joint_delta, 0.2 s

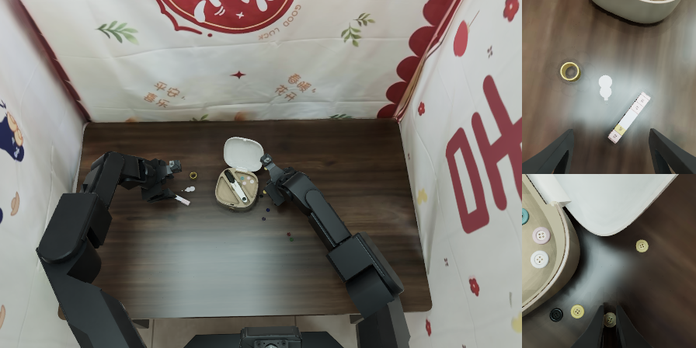R joints -40 9 41 -63 -31 10 61, 563 -33 18, 39 33 -86, 65 -76 0, 9. L joints 69 -34 -84 40 37 -67 -11, 547 260 58, 9 -50 -86, -98 -18 0, 59. Camera 56 24 1254, 40 -2 -91, -2 -100 1

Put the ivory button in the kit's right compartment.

R484503484437486490544496 L500500500500500500500501
